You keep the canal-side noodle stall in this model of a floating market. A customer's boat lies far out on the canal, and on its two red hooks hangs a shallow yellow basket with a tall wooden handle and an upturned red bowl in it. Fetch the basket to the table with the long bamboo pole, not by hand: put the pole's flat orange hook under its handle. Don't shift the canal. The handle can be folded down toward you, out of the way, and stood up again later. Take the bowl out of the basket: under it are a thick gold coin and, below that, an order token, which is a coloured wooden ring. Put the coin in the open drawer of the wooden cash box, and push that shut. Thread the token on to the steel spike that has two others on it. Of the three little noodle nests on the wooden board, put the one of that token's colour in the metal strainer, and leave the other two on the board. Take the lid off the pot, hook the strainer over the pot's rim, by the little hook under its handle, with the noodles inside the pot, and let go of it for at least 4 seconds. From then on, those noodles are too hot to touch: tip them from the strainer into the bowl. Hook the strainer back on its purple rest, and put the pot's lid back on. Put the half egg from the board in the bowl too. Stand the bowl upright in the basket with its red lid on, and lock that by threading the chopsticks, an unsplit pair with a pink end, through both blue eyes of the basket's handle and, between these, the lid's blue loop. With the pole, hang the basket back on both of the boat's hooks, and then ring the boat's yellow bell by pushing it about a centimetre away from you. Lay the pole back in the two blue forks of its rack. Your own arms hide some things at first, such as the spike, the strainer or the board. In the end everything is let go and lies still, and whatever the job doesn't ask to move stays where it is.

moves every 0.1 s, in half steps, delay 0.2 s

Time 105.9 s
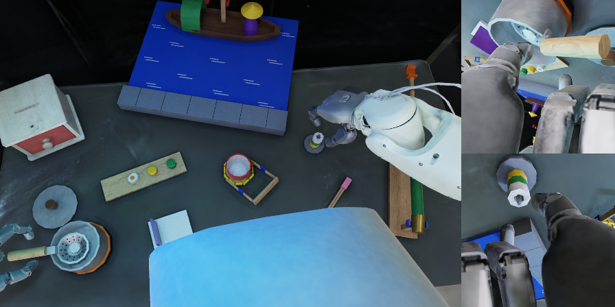C568 R555674335500600500527500404034e621605257 L395669268538591516468497595043e407605164

hold
hold
hold
hold
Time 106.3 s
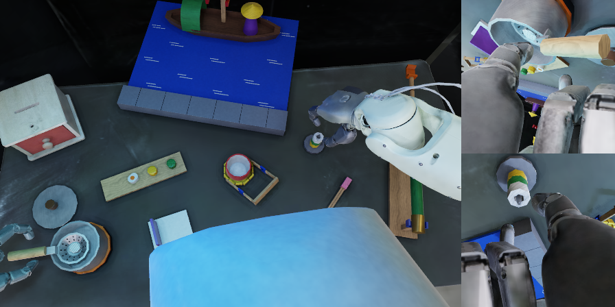C568 R555674335500600500527500404034e621605257 L395669268539591516468497595043e407605164

hold
hold
hold
hold
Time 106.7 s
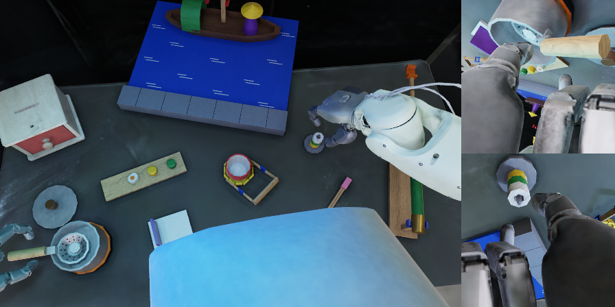C568 R555674335500600500527500404034e621605257 L395669268538591516468497595043e407605164

hold
hold
hold
hold
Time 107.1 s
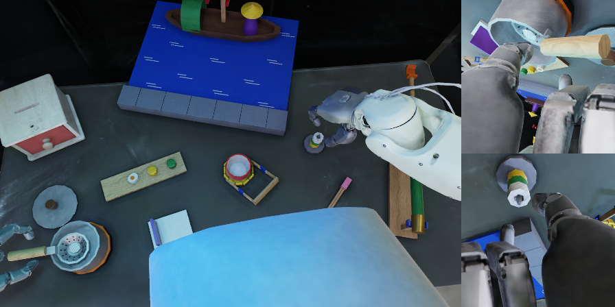C568 R555674335500600500527500404034e621605257 L395669268538591516468497595043e407605164

hold
hold
hold
hold
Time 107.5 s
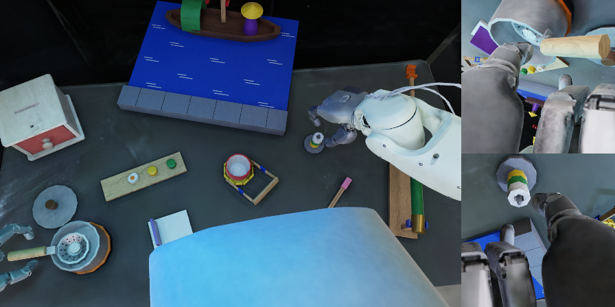C568 R555674335500600500527500404034e621605257 L395669268538591516468497595043e407605164

hold
hold
hold
hold
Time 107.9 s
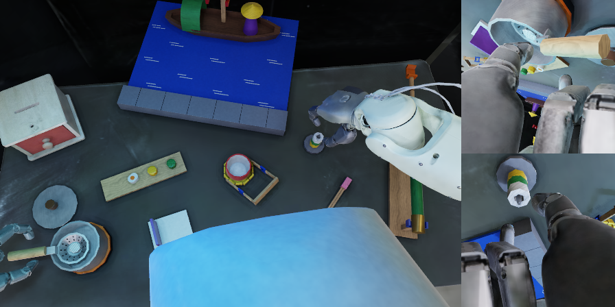C568 R555674335500600500527500404034e621605257 L395669268538591516468497595043e407605164

hold
hold
hold
hold
